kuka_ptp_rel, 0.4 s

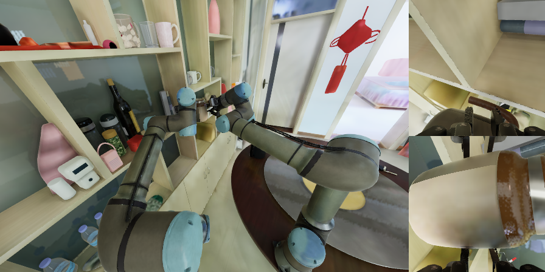R joints -40 -95 -79 -36 90 103, 557 153 601, 56 67 -49, 47 23 85, 22. L joints -84 -66 -99 -49 98 75, 488 260 607, 81 24 -54, 47 31 83, 22. Camera -247 21 915, 82 18 -54, 16 -98 -8

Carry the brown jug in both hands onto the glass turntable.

R: PTP_REL {A1 -0.65, A2 1.54, A3 -3.60, A4 2.13, A5 -1.46, A6 0.91}
R: GRIP(21.8)
L: PTP_REL {A1 -1.99, A2 -0.82, A3 -1.55, A4 2.57, A5 -0.01, A6 0.23}
L: GRIP(21.8)
